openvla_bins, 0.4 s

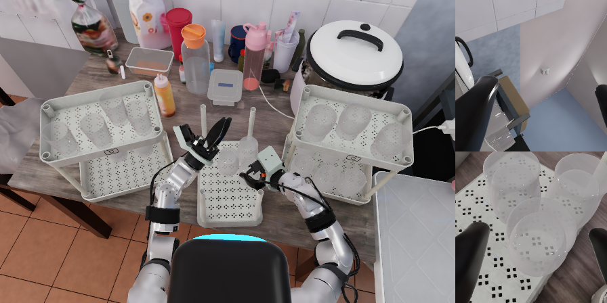R 79 47 867, -52 -27 81, 78 -53 33, 73. L -6 -69 689, 61 -78 -15, -14 7 -99, 72. Camera 907, 2 -51 -86

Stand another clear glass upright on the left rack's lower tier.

122 128 144 129 129 127 237 128 128 128 128 128 128 235
